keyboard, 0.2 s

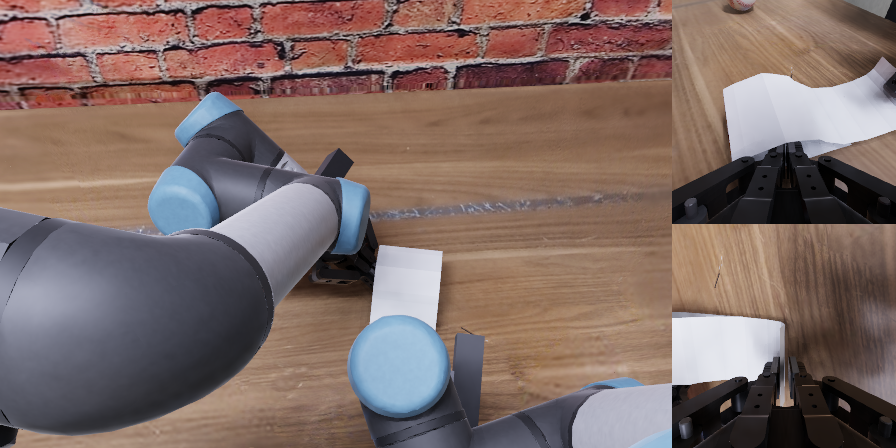R 64 764 401, 6 91 41, -12 42 -90, 8. L 52 775 555, 71 61 -34, -44 1 -90, 1. Camera 799, 0 77 64, 100 0 0

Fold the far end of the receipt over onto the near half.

R> r4 w1 x8 L> f1 x1
